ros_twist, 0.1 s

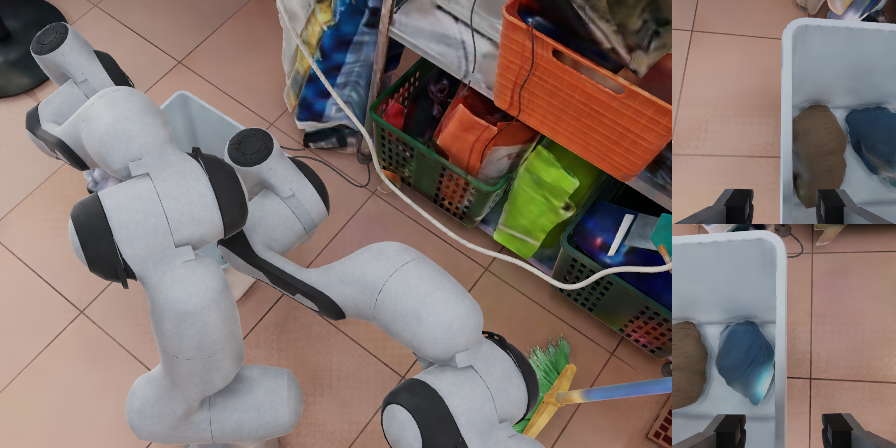R 319 437 263, 11 8 -99, 5 -100 -8, 42. L 302 778 262, 20 -8 -98, 3 -100 9, 34. Camera -110 -65 1457, 36 29 -88, 62 -78 0

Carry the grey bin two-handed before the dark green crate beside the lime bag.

right_twist: {linear: {x: 0.008, y: 0.003, z: -0.042}, angular: {x: 0.02, y: -0.05, z: 0.01}}
right_gripper: {position: 0.048}
left_twist: {linear: {x: 0.011, y: -0.010, z: -0.048}, angular: {x: 0.00, y: 0.00, z: 0.00}}
left_gripper: {position: 0.036}
